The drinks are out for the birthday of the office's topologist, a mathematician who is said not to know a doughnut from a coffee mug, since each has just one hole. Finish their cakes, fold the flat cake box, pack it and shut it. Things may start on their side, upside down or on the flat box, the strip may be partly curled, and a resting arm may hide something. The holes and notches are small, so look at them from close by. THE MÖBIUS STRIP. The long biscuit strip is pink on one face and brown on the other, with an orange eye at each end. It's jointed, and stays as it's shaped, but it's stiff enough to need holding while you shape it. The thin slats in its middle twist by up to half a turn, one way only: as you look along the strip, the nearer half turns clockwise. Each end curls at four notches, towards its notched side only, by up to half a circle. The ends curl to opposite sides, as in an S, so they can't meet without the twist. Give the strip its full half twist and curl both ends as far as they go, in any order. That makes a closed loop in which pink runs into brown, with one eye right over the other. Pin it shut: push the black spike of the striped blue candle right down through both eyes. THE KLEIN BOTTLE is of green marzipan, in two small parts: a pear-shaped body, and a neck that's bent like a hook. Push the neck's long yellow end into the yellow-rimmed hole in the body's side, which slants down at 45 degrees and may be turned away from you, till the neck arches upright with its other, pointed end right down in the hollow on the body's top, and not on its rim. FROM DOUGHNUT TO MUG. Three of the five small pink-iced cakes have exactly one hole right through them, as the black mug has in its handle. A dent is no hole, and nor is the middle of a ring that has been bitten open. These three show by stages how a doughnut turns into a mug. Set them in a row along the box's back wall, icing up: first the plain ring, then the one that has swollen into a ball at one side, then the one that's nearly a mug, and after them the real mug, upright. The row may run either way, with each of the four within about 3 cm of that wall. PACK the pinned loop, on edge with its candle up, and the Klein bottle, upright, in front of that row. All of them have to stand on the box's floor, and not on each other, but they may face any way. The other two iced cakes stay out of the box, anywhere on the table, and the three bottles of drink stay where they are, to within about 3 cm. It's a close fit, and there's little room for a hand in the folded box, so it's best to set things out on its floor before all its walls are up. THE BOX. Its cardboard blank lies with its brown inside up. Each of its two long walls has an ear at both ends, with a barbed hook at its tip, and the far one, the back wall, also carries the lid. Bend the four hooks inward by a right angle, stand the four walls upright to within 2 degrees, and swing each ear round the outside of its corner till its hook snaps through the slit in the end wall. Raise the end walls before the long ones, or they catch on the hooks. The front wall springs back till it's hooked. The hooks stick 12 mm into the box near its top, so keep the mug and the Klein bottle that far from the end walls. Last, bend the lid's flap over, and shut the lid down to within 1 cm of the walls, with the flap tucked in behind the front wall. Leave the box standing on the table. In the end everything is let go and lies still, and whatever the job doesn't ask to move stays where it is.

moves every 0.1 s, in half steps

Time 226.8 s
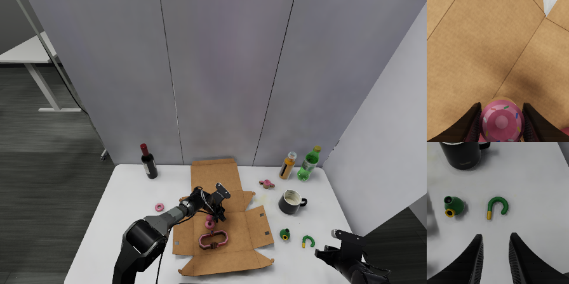C545 R595687305514579560597502474021 L505725360531592525561501421035

L515502477498506498500
L513504477
L513504479498504498500
L513500483
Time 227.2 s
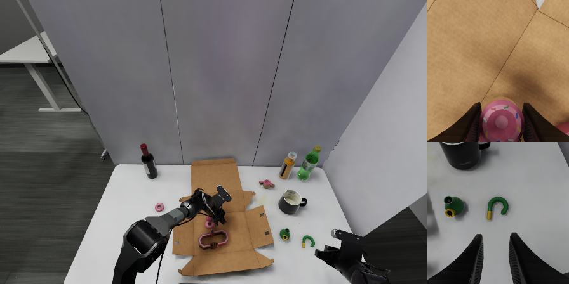C545 R595687305514579560597502474021 L506726358531592524559501419035

L511496489
L509496489
L510496491
L510496491
L510496491
L510496491
L510496491
L510496491
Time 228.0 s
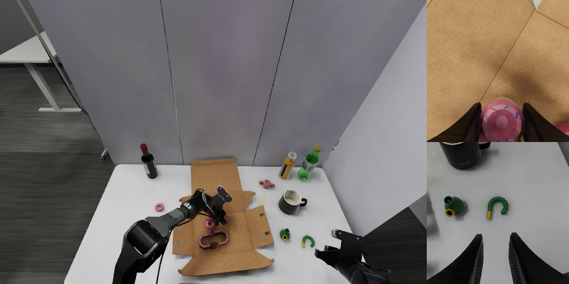C545 R595687305514579560597502474021 L507726357532592523558501419035

L508496492
L506494496
L502494498
L502494500
L502494500
L502494500
L502494500
L502494500
L500494500
L500494500
L500496502
L500496502
L500496502
L500496502
L500506502504502492500
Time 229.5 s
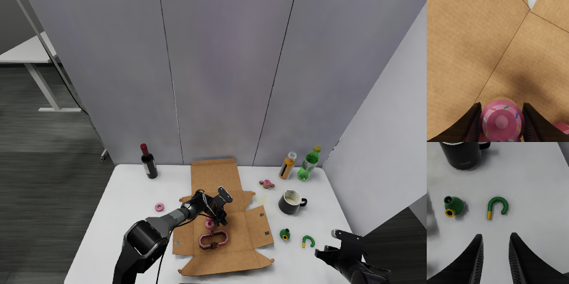C545 R595687305514579560597502474021 L508726356533592523558500418035

L500516504507504486500
L498516506507504488500
L494516508505502490500
L494514508506502492500
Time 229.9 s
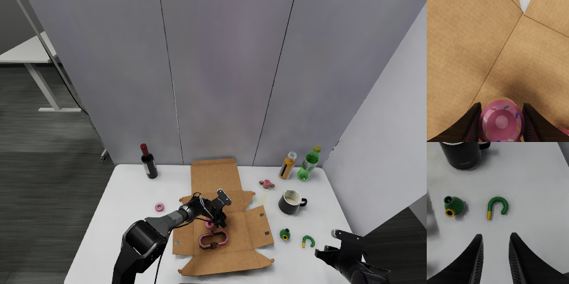C545 R595687305514579560597502474021 L509729356540588525555498417035

L494518506506502492500
L496518506504502494500
L496518506
L494522506
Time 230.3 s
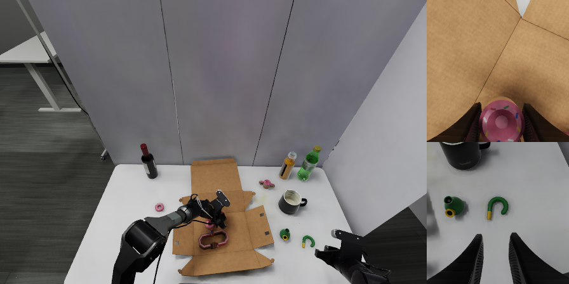C545 R595687305514579560597502474021 L509730356544586526554499416035

L492524504
L490524503
L490520501
L490516501
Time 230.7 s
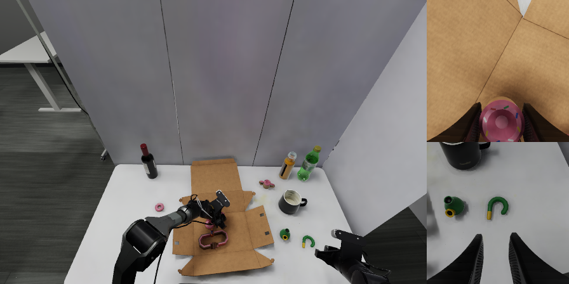C545 R595687305514579560597502474021 L509731356544586527554499416035

L490516501
L492516500
L492516500
L492516502
L490516503
L492516500
L492514500
L492514500
L492516500
L490514503
L490514503498498502514
L492516500498498500511
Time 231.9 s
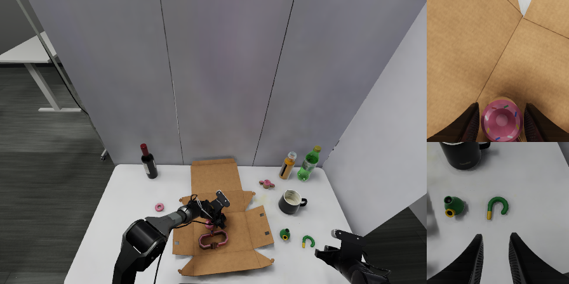C545 R595687305514579560597502474021 L509731356544586527554499416042

L492514500498498502506
L492514500
L490514501
L490514501
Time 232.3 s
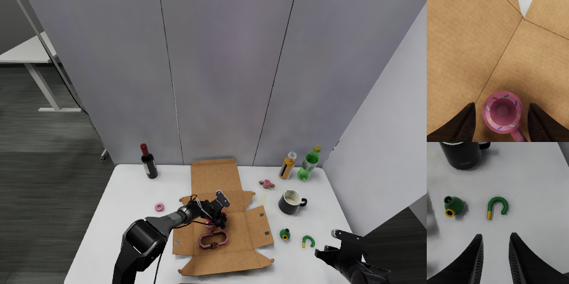C545 R595687305514579560597502474021 L509731357545585527554499416045

L490514501
L490514501
L490514501
L490514501
L492514500
L492514500
L492514500
L492514500
L492514500
L492514500
L492514500
L492514500
L494510500
L496506498
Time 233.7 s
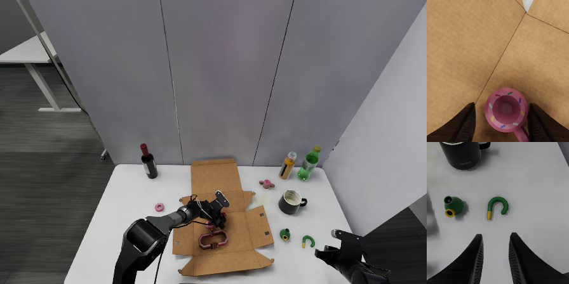C545 R595687305514579560597502474021 L508732357544586527554499416045

L498504498
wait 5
L504504498
L510506497
L512504497
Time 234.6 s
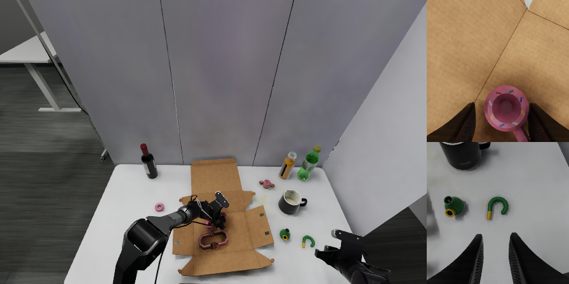C545 R595687305514579560597502474021 L508734356543586526555498416045

L514504503
L520502505
L520496507
L516494505
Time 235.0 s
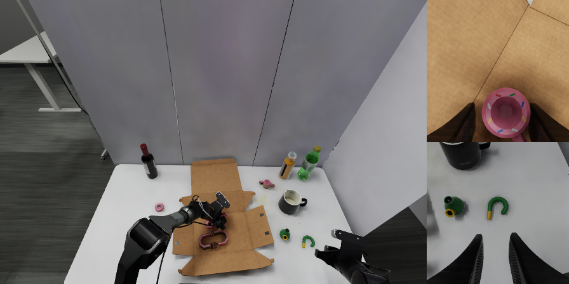C545 R595687305514579560597502474021 L509735357542587526555498417045

L514490503
L512490503
L512490503
L512490501
L512492501
L512492501
L512492501
L512492501
L512492501
L510492501
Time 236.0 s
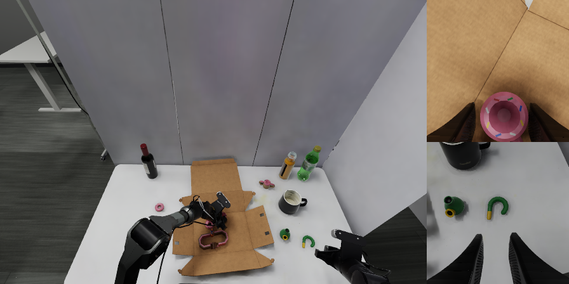C545 R595687305514579560597502474021 L510735357543587526555498416045

L506494502
L504496502
L502496502
L502496502
hold
L502498502500502498495
L502498502500502498495
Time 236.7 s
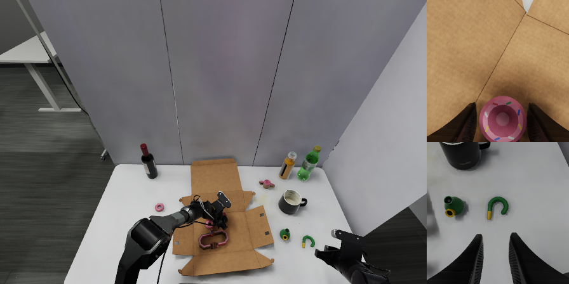C545 R595687305514579560597502474021 L510734357543586527554499416043

L500500500500502500490
L498500500500500500490
L498500500500498498490
L498500500500500500490
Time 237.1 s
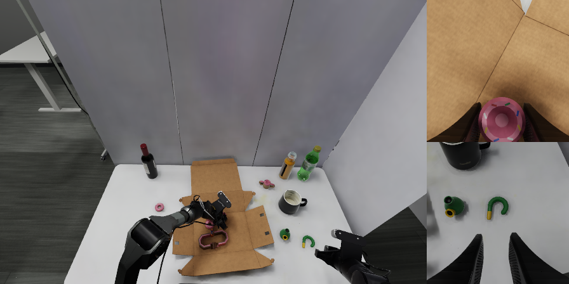C545 R595687305514579560597502474021 L511734357543586527554499416035

L498500500498498500495
L498500500498498500495
L498500500498500500495
L498500500500500500505
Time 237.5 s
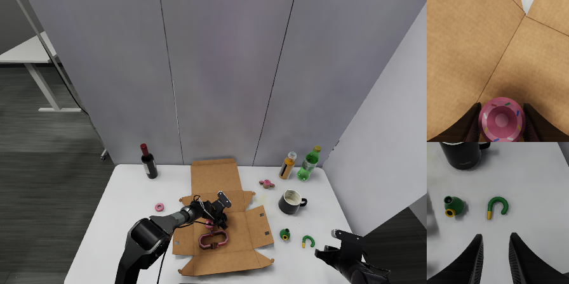C545 R595687305514579560597502474021 L511734357543586527554499416035

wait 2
L494496498500498498500
L490492501500496498500
L484494501502492498500
L480494501502488496500
L480494501502490496500
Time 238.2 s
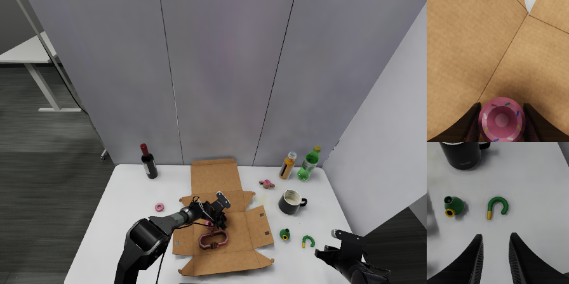C545 R595687305514579560597502474021 L510734357543585529556500417035

L484498501502490496500
L486502499500492496500
L488502499500494498500
L488500499
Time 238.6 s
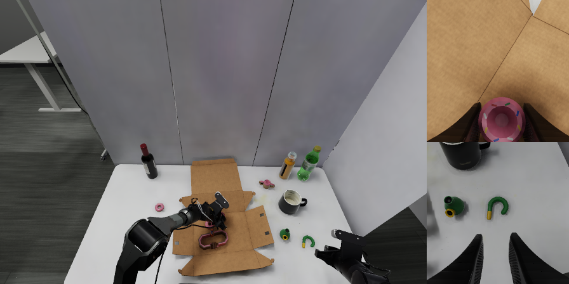C545 R595687305514579560597502474021 L509734357544584531559499419035

L490502499
L490502499
L490500499
L490500499
L490502499
L490502499
L490502499
L490502499
L490500499
L490500499
L490502499
L490502499
L490502499
L490500499
L490500499
L490502499
L490502499
L490502499
L492502498
L492500498
L492500498
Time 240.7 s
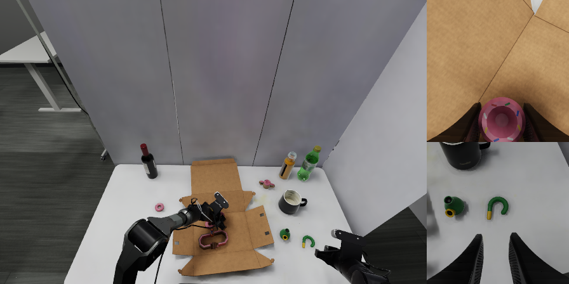C545 R595687305514579560597502474021 L509734357544584532559500419035

L494502498
L494500498
L494500498
L494502498
L496502498498500500514
L496500498498500500509
L496500498
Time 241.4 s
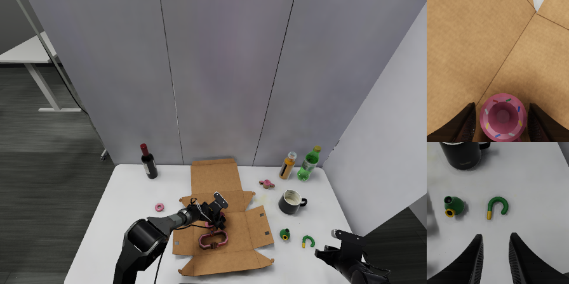C545 R595687305514579560597502474021 L508734357544584532559499420044

hold
hold
hold
hold
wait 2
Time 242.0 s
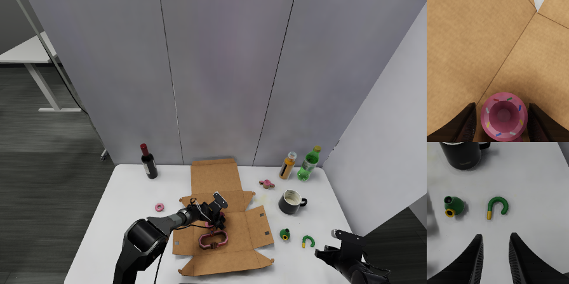C545 R595687305514579560597502474021 L508734357544584531560499420044

hold
hold
hold
hold
hold
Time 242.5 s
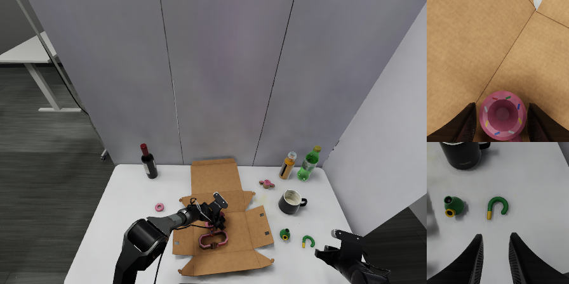C545 R595687305514579560597502474021 L508734357544585531559499420044

R495508520490498505534 L496490496
R490514541482496507534 L489480491
R483526559472494510521 L483468487
R480536565469492512500 L477462487
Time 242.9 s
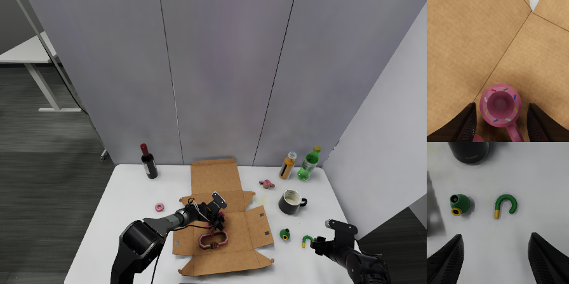C545 R592690313508585551597505477055 L506731355544584531560498420044

R485532549474494507500 L481470491
R481540545474494505500 L473470489500496502500
R475550546470494506500 L465468488
R475548546470496506500 L461468488498494502500
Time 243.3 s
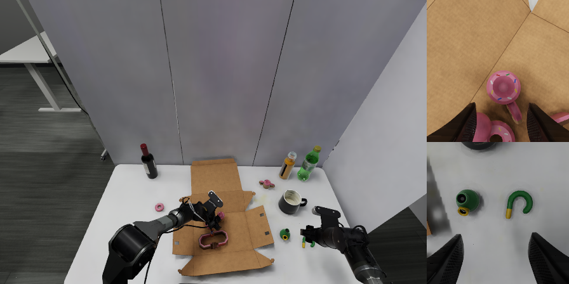C545 R589698321502593536598505480055 L502725354543584531561498421044

R474556542470496504500 L449470489496492502500
R472560538470496502500 L439472489496486502500
R470566538468494502500 L431472488494484502500
R470568534470494500500 L425472486494482502500
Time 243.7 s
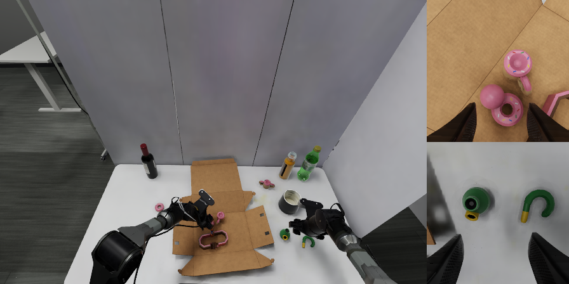C545 R583708329499598519598505482055 L492720352541585532567496426044

R472566532472494500500 L421472484494482502500
R472566528474496499500 L417472483494480502500
R481544517482498499500 L441482487496486502500
R485536511486498499500 L441482485496484502500
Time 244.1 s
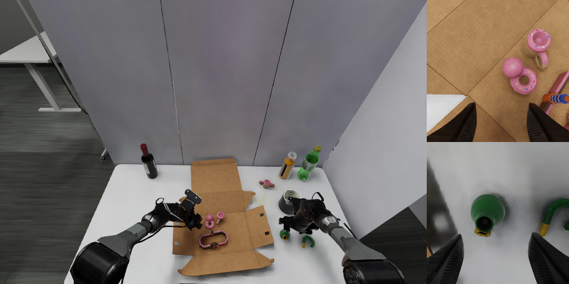C545 R579718334498600507599503484055 L480715349537586534574494433044

R487532511488498499500 L433480484496482502500
R487536511486498497500 L423476478496478504500
R490528507488498499500 L439482485498484504500
R496514500492498498500 L439482481498482504500
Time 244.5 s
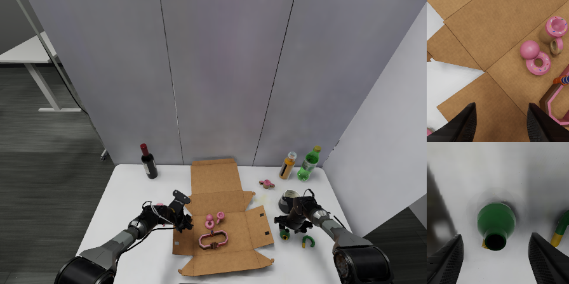C545 R577724336498600501599502485055 L470711346533587536581494441044

R500504498 L435478478498480502500
R502498496 L422474474498474502500
R502498496 L441482481498480502500
R502498494 L441482479500480502500
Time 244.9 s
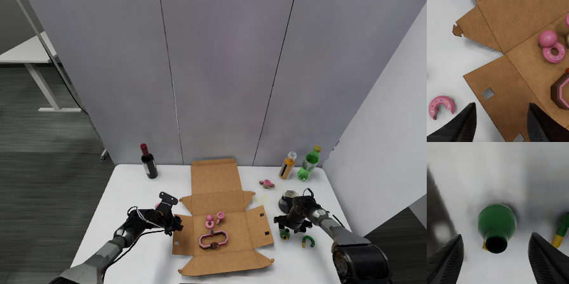C545 R577724337499600500599502485055 L459707343528588539587494452044

R502498494 L434478474500478504500
R502498494 L424474468500472504500
R502498494 L445482477500480504500
R502498494 L445482475502478502500
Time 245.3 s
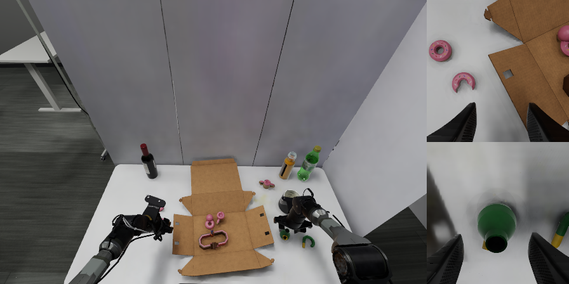C545 R577724336499600500599501485055 L449703338522587543593495463044

R502498496 L440478471502476502500
L432476468504472504500
L430474464504470504500
L428472460506468504500
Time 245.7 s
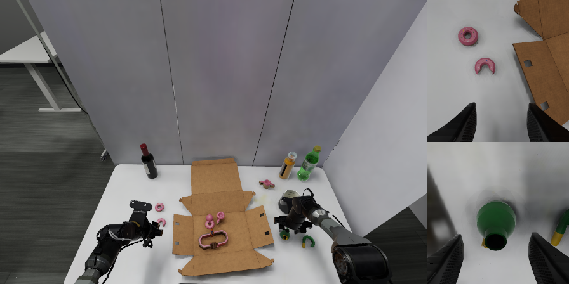C545 R577724336499600499599501485055 L439698333515586549597496478044

L438476463504470504500
L438476461506468506500
L438476459506468506500
L446478465506472504500
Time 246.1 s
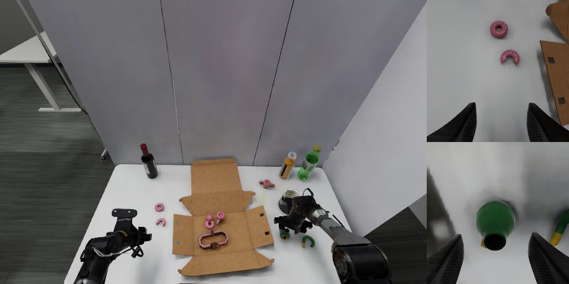C545 R577724336499600499599501486055 L429693326505584554600498495044

L452482469506474504500
L458484472506476504500
L462486474506478504500
L467488478504482504500
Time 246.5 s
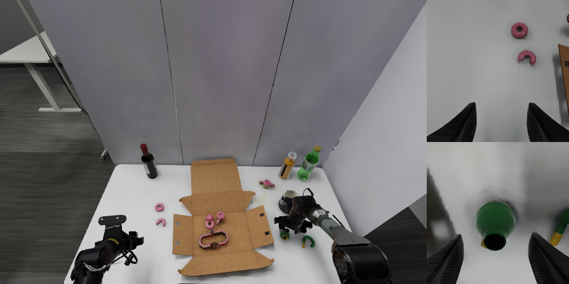C545 R577724336499600499599501486055 L423690321497582557600498508044

L477492485502488504500
L481494489502490504500
L481494491502490504500
L481494489502490504500
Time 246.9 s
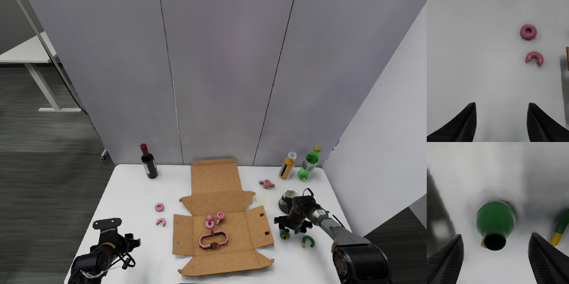C545 R577724336499600499599501486055 L420689319493581558599499513044

L481494489502490504500
L481494489502490502500
L481494489502490502500
L486496493500492502500
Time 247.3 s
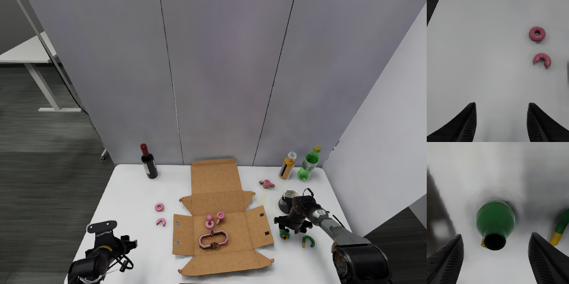C545 R577724336499600499599501486055 L418688317489580559598499519044

L494498498
L496500500
L496498502
L496498502
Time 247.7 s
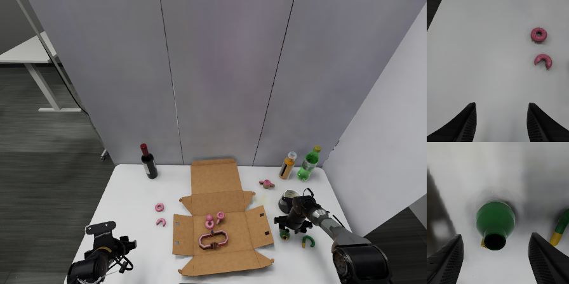C545 R577724336499600499599501486055 L418688317489580559598499520044

L496498502
L496498502
L496498504
L496498504
L496498504
L496498504
L496498504
L496498504
R500516500 L496498504
R500532500 L496498504
R500546498 L496498504
R500554496 L498498504
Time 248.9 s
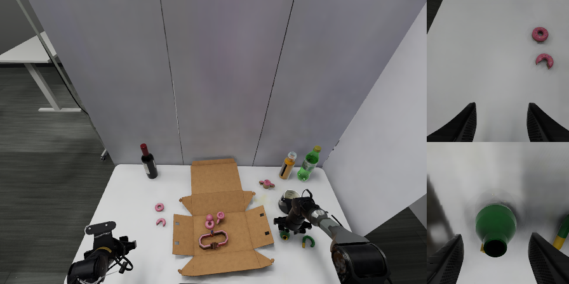C545 R577727336499600499599501486055 L417688316488580559598500520044

R500552494 L500498504
R500544496 L500498504
R500538496
R502534496
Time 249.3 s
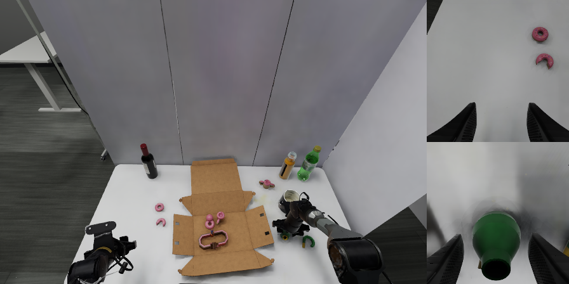C545 R577732336499600500599501486055 L417688316488580559598500520044

R502532494 L498498504
R502526494 L498498504
R502526494
R502528494
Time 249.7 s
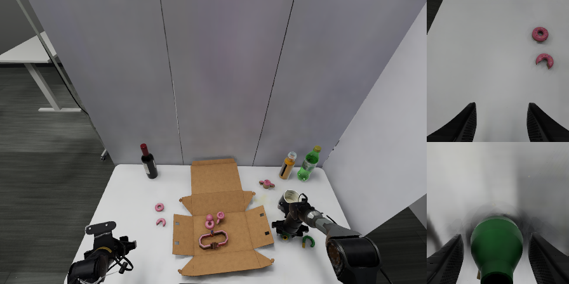C545 R577734336499600500599501486055 L417688316488580559598500520044

R502528494
R502522494
R502516494
R502514494
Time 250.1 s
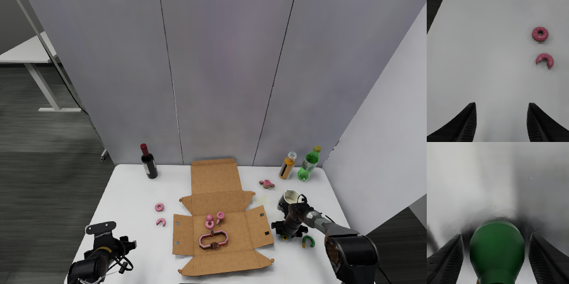C545 R577736336499600500599501486055 L417688317488580559598500520044

R502514492
R502514492
R502514492
R502514494
R502512494
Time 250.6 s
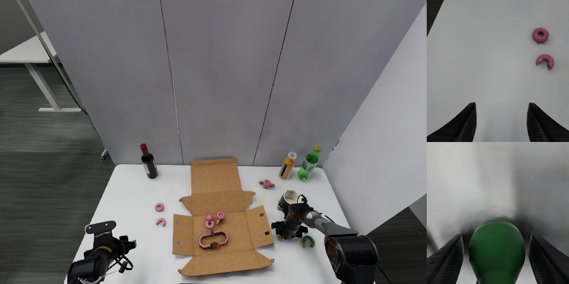C545 R577736336499600500599501486055 L417687317488580559598500520044

R502510494
R502508496
R502508496
R502508496
R502508496
R502508496
R502508496
R502506496
R502504498
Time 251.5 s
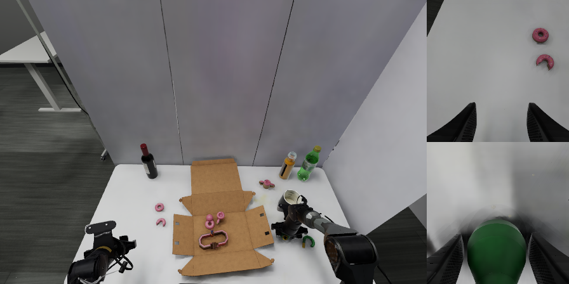C545 R577737335499600499599501486055 L417687317488580559598500520044

hold
hold
R500502500500500498495
R500502500500500498495
R500500500500500500490
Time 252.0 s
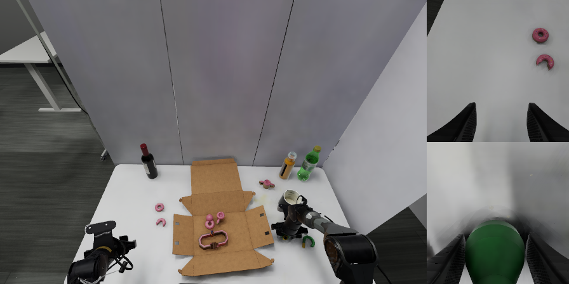C545 R577738335500600499599500486049 L417687317488580559598500520044

R500500500500500500490
R500500500500500500490
R498500500500500500490
R498500500500500500495
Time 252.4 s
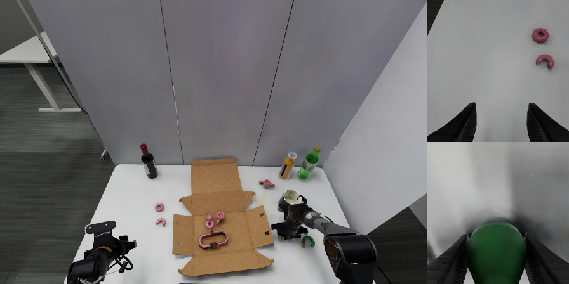C545 R577738335500600499599500486044 L417687317488580559598500520044

R500500500500500500495
R500500500500500500495
R500500500500500500505
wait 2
R498478500
R496456500
R490428503504504502500
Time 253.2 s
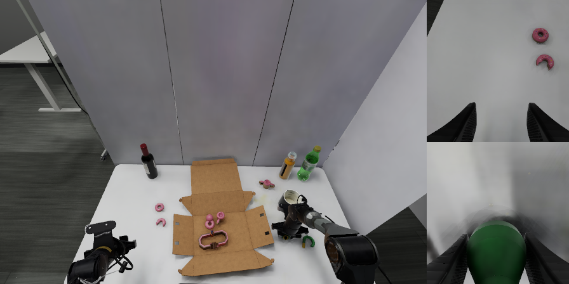C545 R577735335500600499599500486044 L417687317488580559598500520044

R482406505508508502500
R462402508514520503500
R444406509516528507500
R428420508517536509500
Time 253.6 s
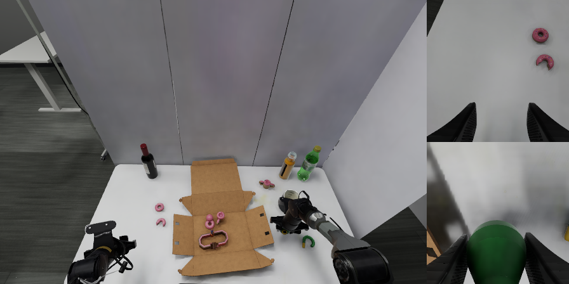C545 R571722336500600506597502476044 L417687317488580559598500520044

R420432505517540511500
R434450504513534509500
R432462500509536512500
R424468498507538512500
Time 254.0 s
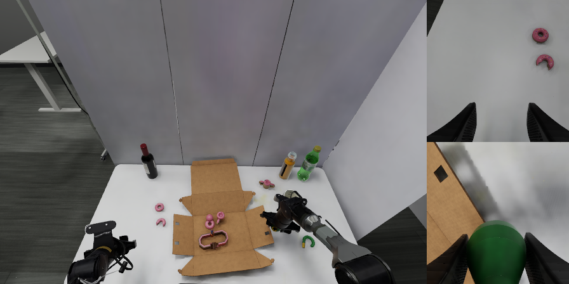C545 R560716336497599512591508458044 L417687317488580559598500520044

R434472498505532512500
R430482494501534510500
R423494490499536510500
R433498490496534508500
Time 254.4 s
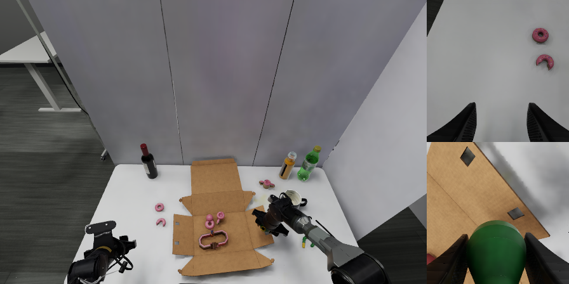C545 R549715335495599514580512442044 L417687317488580559598500520044

R431512488492532506500
R429522486490534505500
R431524486490532503500
R431530484490532501500
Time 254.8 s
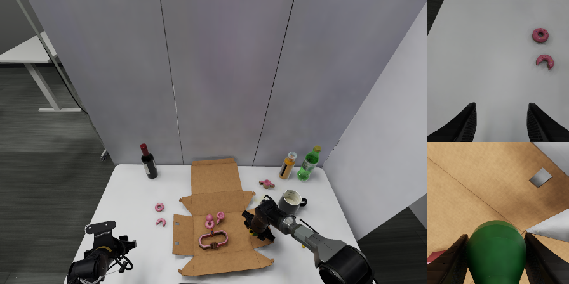C545 R538719333496599510569510428044 L417687317488580559598500520044

R437532486490528501500
R445530487490526499500
R453524489492522498500
R461518492494518500500
